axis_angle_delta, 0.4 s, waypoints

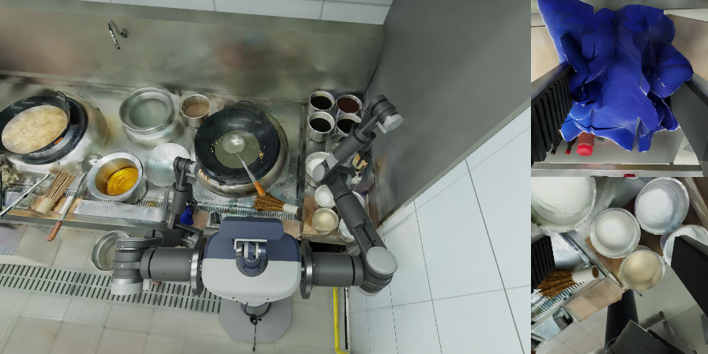R 464 -383 394, 1 -2 -100, -68 -73 1, 75. L 353 366 23, -29 6 -96, -12 -99 -3, 53. Camera -173 -29 1378, 48 0 -88, 3 -100 2

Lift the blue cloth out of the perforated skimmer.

left position: 0.0 0.0 0.0; rotation: 0.03 1.00 -0.04 0.4; gripper: 7.5
